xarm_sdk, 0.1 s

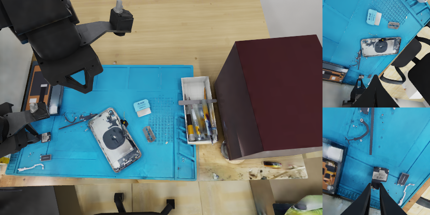R 461 58 32, 10 2 -99, 2 -100 -1, 13. L 646 44 171, -8 -20 -98, 19 -96 18, 0. Camera 721 -140 459, 10 33 -94, 92 -38 -4
right.set_servo_cartesian([461.1, 57.6, 31.7, -179.1, -5.8, 1.0])
right.set_gripper_position(113)
left.set_servo_cartesian([646.1, 44.4, 170.6, 169.4, 6.5, 10.2])
left.set_gripper_position(0)

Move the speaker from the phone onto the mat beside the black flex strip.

right.set_servo_cartesian([462.8, 61.5, 22.1, -180.0, -6.1, 0.2])
right.set_gripper_position(66)
left.set_servo_cartesian([646.3, 35.4, 178.9, 168.5, 6.4, 9.7])
